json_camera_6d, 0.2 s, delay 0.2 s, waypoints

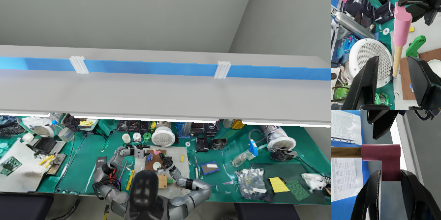R -32 276 840, -61 -79 -3, 18 -11 -98, 20. L -106 258 848, 82 13 56, -9 99 -9, 33. Camera 1090, 2 -64 -76
{"right": {"position": [-0.032, 0.276, 0.840], "rotation": [-0.771, 0.600, -0.214, 0.185, -0.111, -0.976], "gripper": 0.020}, "left": {"position": [-0.106, 0.258, 0.848], "rotation": [0.570, -0.022, -0.821, -0.094, 0.991, -0.092], "gripper": 0.033}}

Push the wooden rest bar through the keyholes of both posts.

{"right": {"position": [-0.027, 0.263, 0.828], "rotation": [-0.821, 0.525, -0.223, 0.222, -0.066, -0.973], "gripper": 0.000}, "left": {"position": [-0.107, 0.258, 0.848], "rotation": [0.570, -0.023, -0.821, -0.090, 0.992, -0.090], "gripper": 0.034}}
